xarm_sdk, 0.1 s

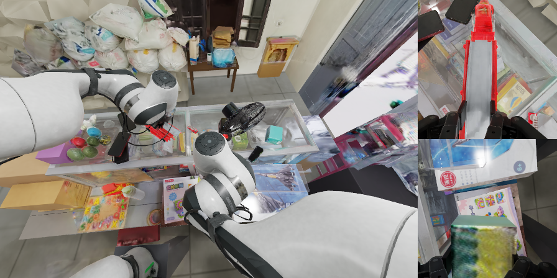R 303 -8 135, -1 0 -100, -99 13 1, 72. L 594 210 171, 24 29 -93, 78 -62 1, 35. Camera 152 -1 767, 50 -2 -87, -5 -100 0
right.set_servo_cartesian([303.0, -7.6, 135.2, 179.5, 0.0, -97.5])
right.set_gripper_position(686)
left.set_servo_cartesian([594.3, 210.2, 171.0, 179.7, -22.0, 51.8])
left.set_gripper_position(333)

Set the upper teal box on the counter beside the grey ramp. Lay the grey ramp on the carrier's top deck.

right.set_servo_cartesian([303.0, -7.7, 135.1, 179.5, -0.1, -97.4])
right.set_gripper_position(307)
left.set_servo_cartesian([593.8, 208.8, 166.5, 179.8, -22.1, 51.8])
left.set_gripper_position(0)
